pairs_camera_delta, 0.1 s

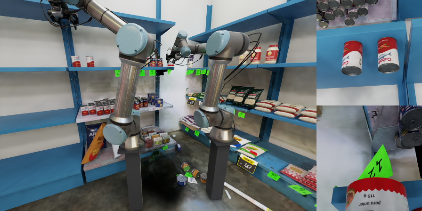R 124 -422 1288, -21 39 90, -96 8 -26, 65. L -547 -480 811, -24 30 92, -96 9 -28, 66. Camera 794, -1 -97 -26

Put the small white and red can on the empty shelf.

R: position x=+3 y=-31 z=+22 rotation rx=+0.2 ry=-4.1 rz=-0.8 grip=-31 | L: position x=+0 y=+0 z=+0 grip=+1
